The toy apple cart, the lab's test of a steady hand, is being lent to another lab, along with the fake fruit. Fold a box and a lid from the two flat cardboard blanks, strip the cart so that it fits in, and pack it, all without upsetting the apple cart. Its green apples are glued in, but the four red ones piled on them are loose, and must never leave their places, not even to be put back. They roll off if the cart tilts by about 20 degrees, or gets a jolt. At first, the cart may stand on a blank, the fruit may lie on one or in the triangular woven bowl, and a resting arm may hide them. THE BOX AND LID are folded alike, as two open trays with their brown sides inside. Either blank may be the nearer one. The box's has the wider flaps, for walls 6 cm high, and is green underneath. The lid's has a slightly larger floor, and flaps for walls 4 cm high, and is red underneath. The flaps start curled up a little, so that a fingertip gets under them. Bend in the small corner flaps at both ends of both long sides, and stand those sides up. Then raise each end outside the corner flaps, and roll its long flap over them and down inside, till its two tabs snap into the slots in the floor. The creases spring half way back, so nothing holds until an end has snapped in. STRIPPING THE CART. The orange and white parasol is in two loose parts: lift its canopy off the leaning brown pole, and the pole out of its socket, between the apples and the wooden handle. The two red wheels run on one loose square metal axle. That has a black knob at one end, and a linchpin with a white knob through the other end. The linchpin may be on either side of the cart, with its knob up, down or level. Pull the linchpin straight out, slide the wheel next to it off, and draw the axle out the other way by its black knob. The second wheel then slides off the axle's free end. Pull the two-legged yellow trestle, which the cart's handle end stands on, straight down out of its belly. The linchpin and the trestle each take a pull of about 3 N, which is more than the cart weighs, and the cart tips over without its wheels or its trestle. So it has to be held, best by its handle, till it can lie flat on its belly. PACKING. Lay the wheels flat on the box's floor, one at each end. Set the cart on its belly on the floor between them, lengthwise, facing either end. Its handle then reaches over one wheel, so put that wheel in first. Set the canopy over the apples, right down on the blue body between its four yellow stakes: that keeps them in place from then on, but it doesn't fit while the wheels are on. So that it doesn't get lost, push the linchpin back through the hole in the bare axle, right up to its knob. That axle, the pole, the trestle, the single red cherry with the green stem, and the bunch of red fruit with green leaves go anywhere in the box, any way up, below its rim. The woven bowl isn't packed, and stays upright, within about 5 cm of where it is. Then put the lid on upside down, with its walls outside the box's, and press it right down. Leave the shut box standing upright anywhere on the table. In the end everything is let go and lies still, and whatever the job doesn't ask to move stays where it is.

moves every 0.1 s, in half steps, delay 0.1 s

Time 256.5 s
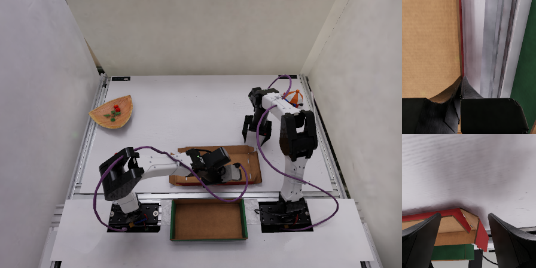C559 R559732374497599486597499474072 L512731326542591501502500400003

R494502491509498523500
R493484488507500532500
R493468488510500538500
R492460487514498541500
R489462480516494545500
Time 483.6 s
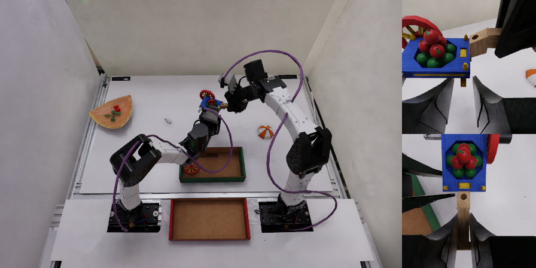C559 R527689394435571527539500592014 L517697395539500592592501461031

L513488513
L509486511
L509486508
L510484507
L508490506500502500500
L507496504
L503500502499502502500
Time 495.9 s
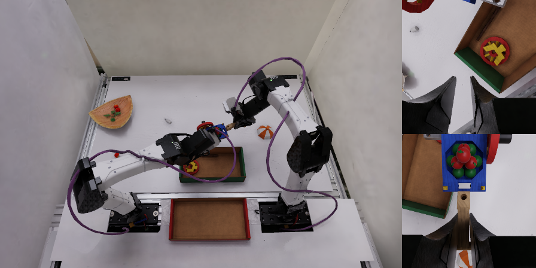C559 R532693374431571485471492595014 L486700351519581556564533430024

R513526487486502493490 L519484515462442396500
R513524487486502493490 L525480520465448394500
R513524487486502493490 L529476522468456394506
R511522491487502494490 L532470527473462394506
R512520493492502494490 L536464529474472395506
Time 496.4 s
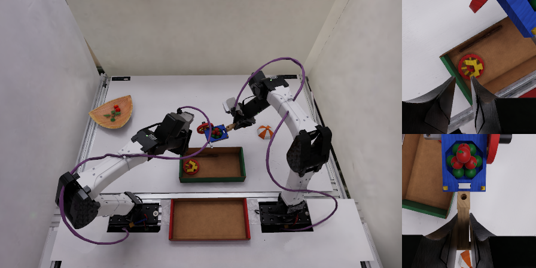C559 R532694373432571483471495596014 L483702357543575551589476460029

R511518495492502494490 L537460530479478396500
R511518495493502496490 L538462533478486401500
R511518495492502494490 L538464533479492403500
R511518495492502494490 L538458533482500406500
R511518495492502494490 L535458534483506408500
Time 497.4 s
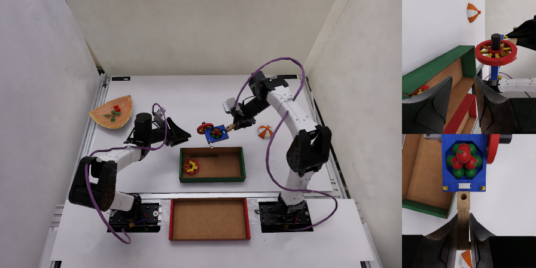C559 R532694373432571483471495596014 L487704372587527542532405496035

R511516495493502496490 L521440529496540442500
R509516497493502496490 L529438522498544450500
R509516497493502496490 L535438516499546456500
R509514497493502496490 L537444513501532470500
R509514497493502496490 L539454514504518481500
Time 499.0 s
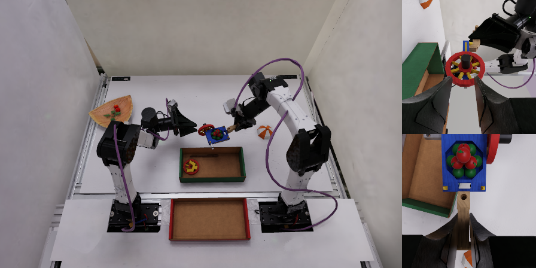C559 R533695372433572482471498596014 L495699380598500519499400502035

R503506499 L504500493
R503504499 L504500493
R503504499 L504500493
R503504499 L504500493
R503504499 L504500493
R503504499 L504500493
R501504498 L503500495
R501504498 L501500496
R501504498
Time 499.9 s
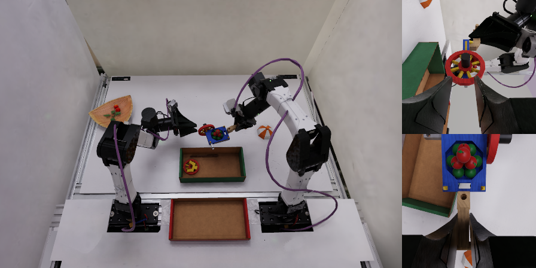C559 R533696372433572482471498596014 L495699379598500519499400501035

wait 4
L519486508507498497500
L535476516513496495500
L545474519513496495500
L548474523514494493500
L542480526513492495500
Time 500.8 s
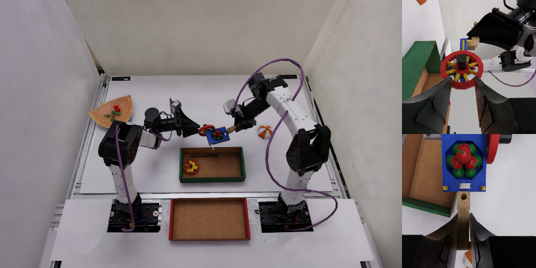C559 R534696372433572481472499596014 L500697378599498515499400498035

L537488528511490495500
L528490526508490496500
L525488527509490494500
L522490525511492495500
L518488524511492495500
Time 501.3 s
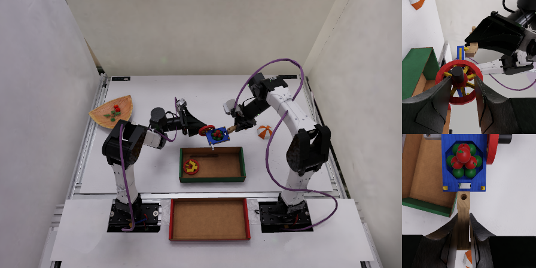C559 R534696372433572481472499596014 L505698378599497517498400497035

L511486522508494496500
L507486522508494496500
L505486521508494496500
L503492517507494497500
L500498514504496498500
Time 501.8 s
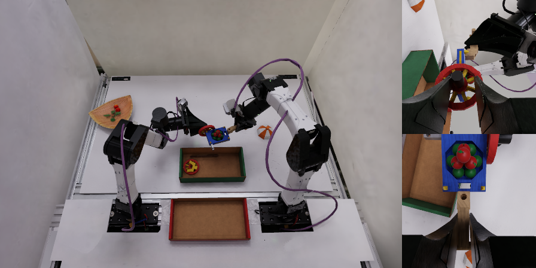C559 R534696372433572481472499596014 L506698379598497517498400496035

L499504512501496498500
L497508508500498500500
L498510506
L498508506
L498508506
L498508506
L498508506
L498508506
L498508506
L498506506
L499502504
L499498504
L499496504
L499496504
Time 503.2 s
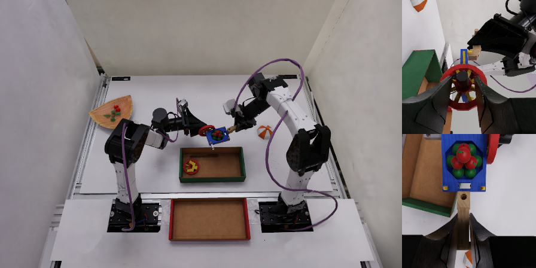C559 R534696372433572481472499596014 L506699379598498517498400497035

L499496504
L499498504
L499496504
L499496504
L499496504
L499496504
L499496504
L499496504
L498496503
L499498502
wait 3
L500494507
L501490513504498498500
L501490513
L502490511
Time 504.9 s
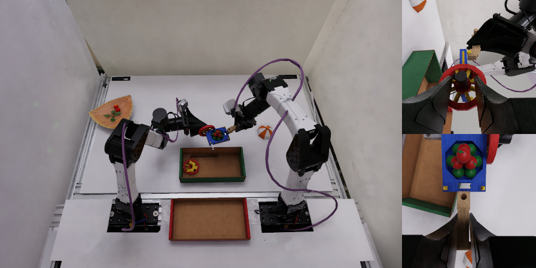C559 R534696372433572481472499596014 L506699379598497517498400496035

L502490511503498499495
L502488511503498499495
L502488511503498499493
L502488511503498499493
L502488511503498499494
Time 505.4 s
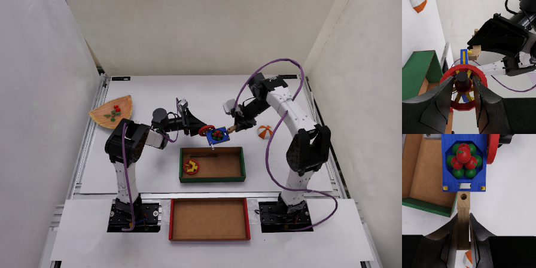C559 R534696372433572481472499596014 L506699379598497517498400495027

L502488511
L502488511
L502488511
L502488511
L498496506498500499495
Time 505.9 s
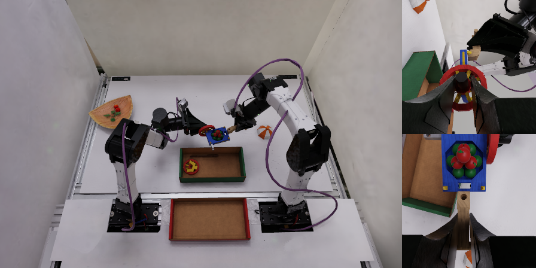C559 R534696372433572481472499596014 L506698380598497517498400494025

L497504501494500501495
L495510497494500501493
L495510497494500501493
L495508497494500501493
L495506497494500501493
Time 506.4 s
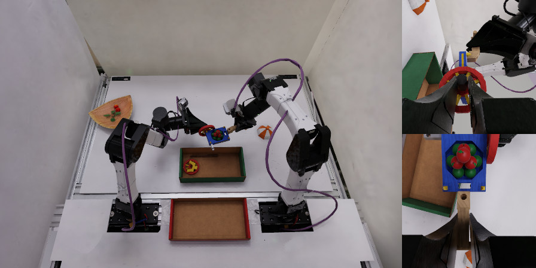C559 R534696372433572481472499596014 L506698380598497517498400495016

L495506497497500501494
L496506495497500501495
L495506497497500501495
L495504497497500501506
L495504497
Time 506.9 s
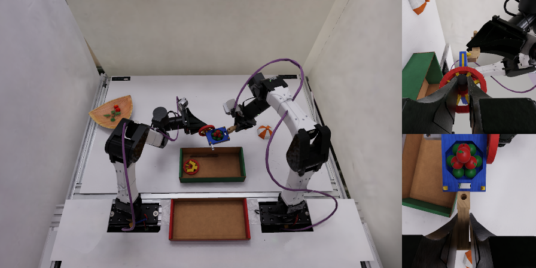C559 R534696372433572481472499596014 L506698380598497517498400495015

L495506497
L495504497
L495504497
L495504497
L495504497
L496504495
L495504497
L498496506501500498500
L502486516507500497500
L500486522
L496488527504500498500
L495488528
R500500493 L493490532
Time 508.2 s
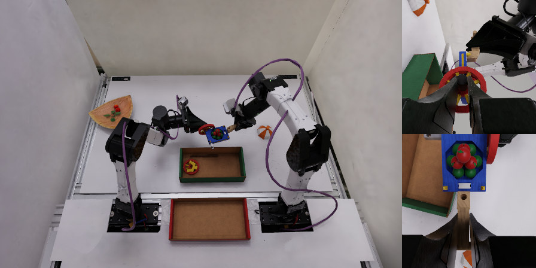C559 R533696373433572483472496596014 L506698382599497516498400494015

R502500489 L491490538
R502500489 L490490544
R502500489 L490490544498496499500
R502500489 L489492541
R502500489 L490492539
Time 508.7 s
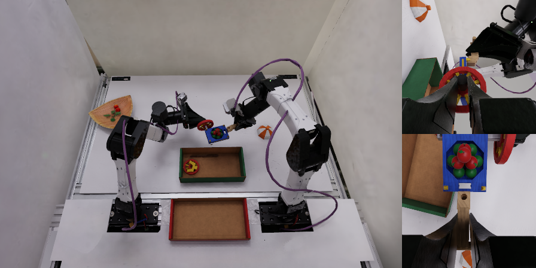C559 R533696374433572483472496596014 L504697388599497517498400494015

R502500489 L490494539
R502500489 L490494539
R501500491 L490494539
R500500493 L489494541
R500500493 L487494540
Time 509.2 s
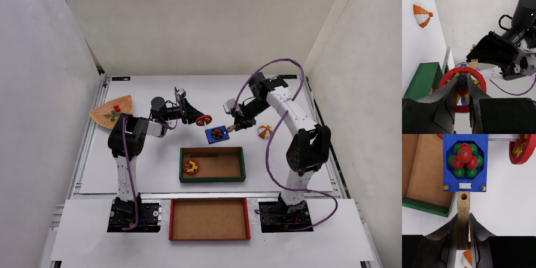C559 R533696373433572483472497596014 L503697394599496517497400494015

R501500496 L487494540
R501500496 L489496538
L489496538
L490498537
L491500535
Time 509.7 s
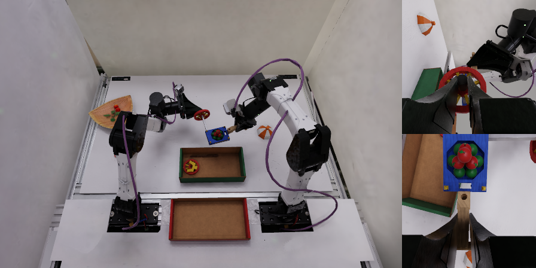C559 R534696371434572481472500596014 L500696401598496518497400492015

R498500506 L493502532493502500500
R496500509 L495504525493504500500
R496500509 L497504522493504500500
R496500509 L498506513493504500500
R496500509 L498504511493504500500
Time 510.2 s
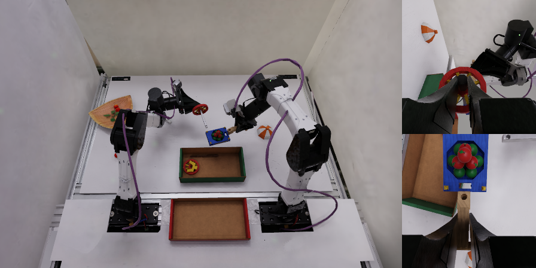C559 R534696371434572480472501596014 L499696407598495520497400491015

R496500509 L498504511493504500500
R496500509 L499504509493504500500
R496500509 L498504506493504500500
R497500508 L500504500493504500500
R497500508 L501504498493504500500
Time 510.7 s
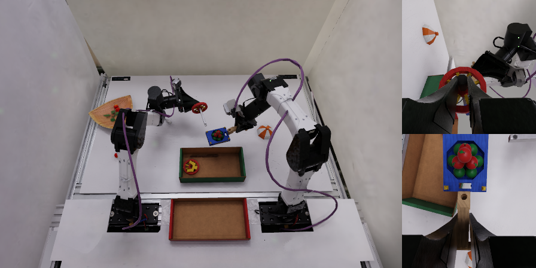C559 R534696371434572480472501596014 L498696408598496520497400492015

R497500508 L503502499493504500500
R498500506 L502508497494504501500
R498500506 L500512493494504501500
R498498506 L501514491494504501500
R498498506 L501514491494504501500
R498498506 L501514491494504501500
R498498506 L501514491494504501500
R498500506 L501514491494504501500
R498498506 L501514491494504501500
R498498506 L500514493494504501500
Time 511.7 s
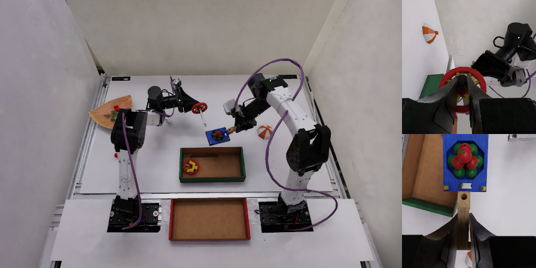C559 R534696371434572480472500596014 L498696408598496519497400493015

R498498503 L502512494
R498500503 L501508496
R498498503 L501504498
R498500503 L501504498
L501504498
L501504498
L501504498
L501504498
L501504498
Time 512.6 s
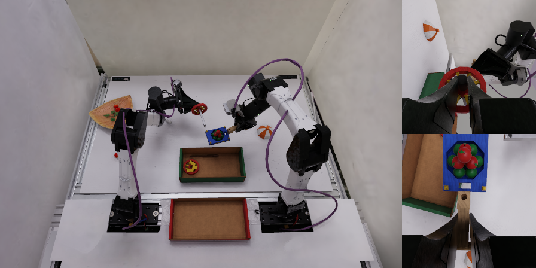C559 R534696372433572481472499596014 L498697408598496518498400494015

hold
hold
hold
hold
hold
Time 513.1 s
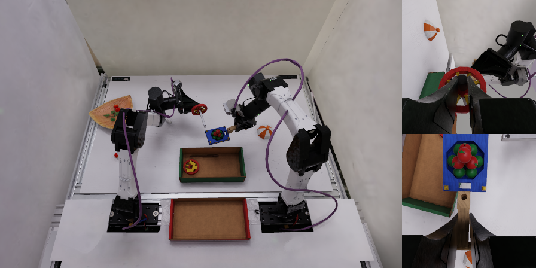C559 R534696372433572481472499596014 L498698407598497518498400495015

hold
R514484505506506502490 L501498498500500500490
R525470510511512505490
R541466511511520505490
R559462513511528505490
R576458513509538504490
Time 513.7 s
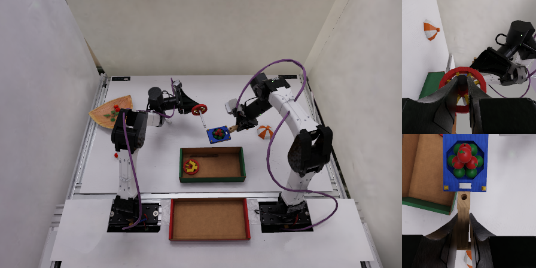C559 R538695373432572487478497597014 L498698407598497518498400495015

R586462512507544504490
R591464511503548502490
R593466512503548502490
R592468514503548502490 L508476488498494499490
R593470512502548501490 L514456476497488498490
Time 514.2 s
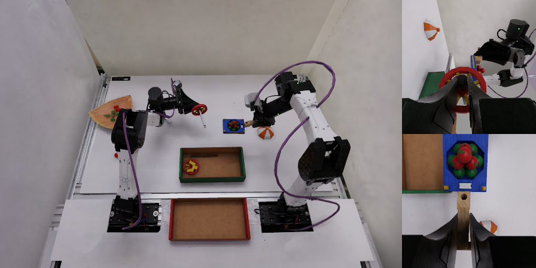C559 R555690375431572507506496600014 L498699407598497518498400496015

R596470512502548501490 L519458455486480500490
R596468512502550501490 L520450446482472502490
R593462512504548501490 L523452441478470507490
R592456514507546500490 L520468446478466511490
R567460512510534500490 L511480469483472510490
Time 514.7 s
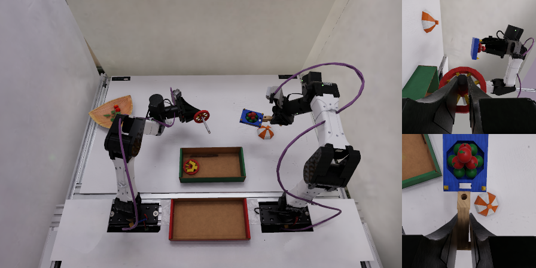C559 R572687377435572526535497594014 L501697395596505529501401513015

R560460514511532498490 L510492468480470515490
R558456515511530498490 L510498463478470519490
R555458515511528498490 L513504446473468525490
R553458514512526496490 L517498439475470529490
R534460514514518497490 L519502440478472533490
